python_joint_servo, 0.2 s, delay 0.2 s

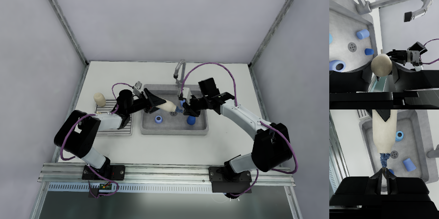R joints 26 82 58 -31 -35 -40, 274 -86 145, 18 72 -67, 97 -24 1, 11. L joints -25 90 33 45 34 -72, 309 30 172, 51 -84 -17, -8 -24 97, 52. Camera -169 15 931, 50 0 -86, 1 -100 1
right.servo_j([0.449, 1.440, 1.018, -0.536, -0.607, -0.690])
right.gripper.move(0.011)
left.servo_j([-0.428, 1.567, 0.578, 0.791, 0.593, -1.263])
left.gripper.move(0.052)

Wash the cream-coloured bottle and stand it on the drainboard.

right.servo_j([0.463, 1.453, 1.044, -0.535, -0.613, -0.688])
right.gripper.move(0.000)
left.servo_j([-0.428, 1.567, 0.578, 0.785, 0.591, -1.261])
left.gripper.move(0.010)
